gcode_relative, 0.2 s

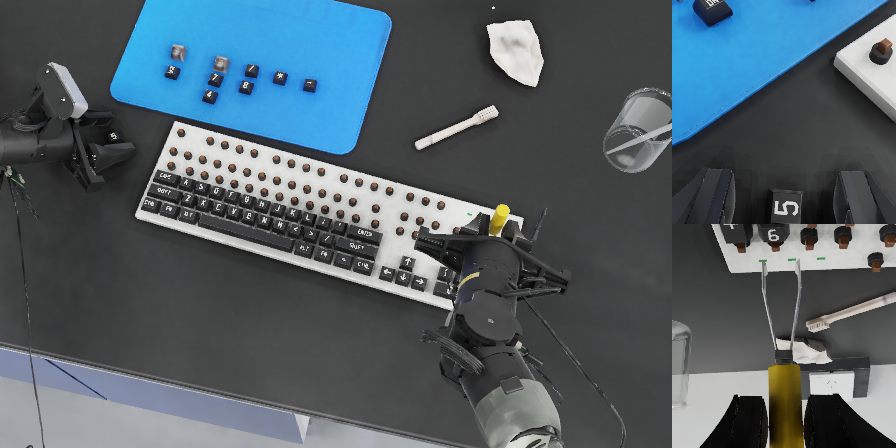R 477 -141 124, 79 -7 -61, 9 100 0, 13. L 548 354 15, 52 -56 -65, -72 -69 1, 38. Camera 114 -38 990, 36 8 -93, 21 -98 0

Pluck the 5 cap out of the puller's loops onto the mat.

T1 G91 G1 X0.0 Y0.3 Z-0.7 A-0.1 B0.0 C0.1 S0.0
T2 G91 G1 X0.5 Y0.7 Z15.6 A0.0 B-0.3 C0.5 S37.8
